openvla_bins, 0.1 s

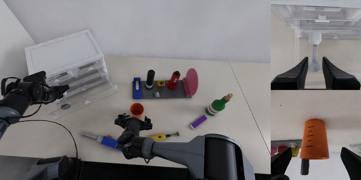R -2 135 643, 9 -20 98, -99 -13 7, 95. L -359 26 602, -17 10 98, 89 -42 20, 27. Camera 709, 1 -53 -85

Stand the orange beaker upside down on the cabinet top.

128 128 130 128 128 128 248 128 128 128 128 128 128 71
